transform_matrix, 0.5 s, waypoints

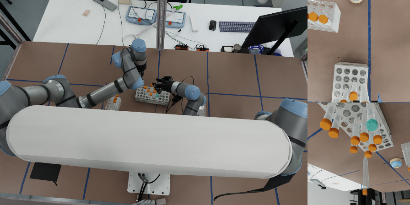R 504 1 272, 49 68 -54, -82 58 0, 36. L 569 101 226, -1 0 -100, 100 -1 -1, 21. Camera -151 -27 1394, 42 3 -91, 7 -100 0
right matrix: -0.314 -0.815 0.487 0.504 -0.443 0.579 0.684 0.001 -0.840 -0.001 -0.543 0.272; gripper: 0.036
left matrix: 0.014 1.000 -0.006 0.569 1.000 -0.014 0.003 0.101 0.003 -0.006 -1.000 0.226; gripper: 0.021

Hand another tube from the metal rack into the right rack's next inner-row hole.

left matrix: 0.016 1.000 -0.004 0.570 1.000 -0.016 0.000 0.100 0.000 -0.004 -1.000 0.236; gripper: 0.000
